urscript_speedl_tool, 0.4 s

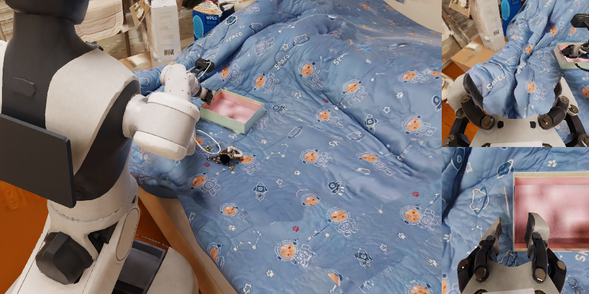R -55 974 1355, 38 71 60, 84 0 -54, 41. L -379 826 1298, 52 25 82, 85 -3 -53, 126. Camera 1041, 0 67 74, 100 0 0

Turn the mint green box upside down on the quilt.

speedl(in_tool([-0.025, 0.001, 0.066, 0.00, 0.02, 0.00]), a=5) # right
rq_move(255) # right
speedl(in_tool([0.000, 0.000, 0.000, 0.00, 0.00, 0.00]), a=5) # left
rq_move(0) # left
